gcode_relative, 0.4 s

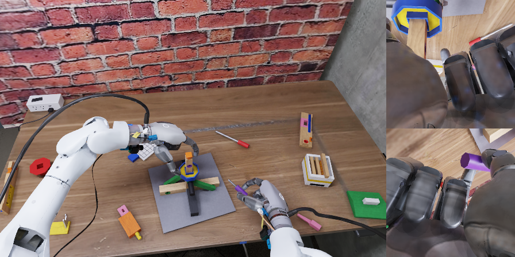R 414 -145 94, 46 54 -70, -60 77 20, 13, tips -52 -155 227, -52 -175 228, -26 -147 133, -5 -150 127, 11 -158 120. L 504 25 161, -18 -17 -97, 71 -70 -1, 73, tips -84 127 218, -84 214 217, -34 149 119, -14 153 120, 4 157 115. Camera 41 66 873, 64 -10 -76, -15 -99 0

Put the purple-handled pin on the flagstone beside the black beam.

T1 G91 G1 X-34.8 Y25.3 Z-22.3 A-7.2 B1.1 C-0.5 S0.0
T2 G91 G1 X0.0 Y0.0 Z0.0 A0.0 B0.0 C0.0 S75.8
